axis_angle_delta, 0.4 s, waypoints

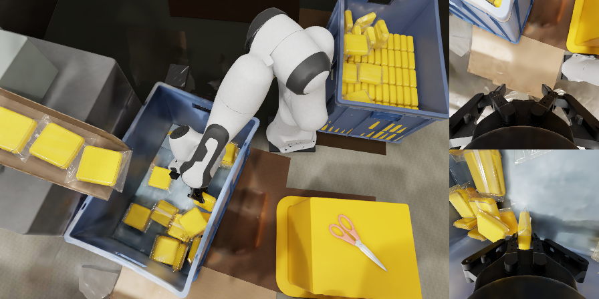R 343 -83 79, -18 47 -86, -41 -83 -37, 26. L 331 387 311, 0 0 -100, -100 1 0, 85. Camera 258 96 1152, 0 -33 -94, -100 0 0

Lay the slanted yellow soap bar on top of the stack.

right position: -1.5 -3.6 5.6; rotation: -0.85 0.49 0.18 15.1; gripper: 0.0
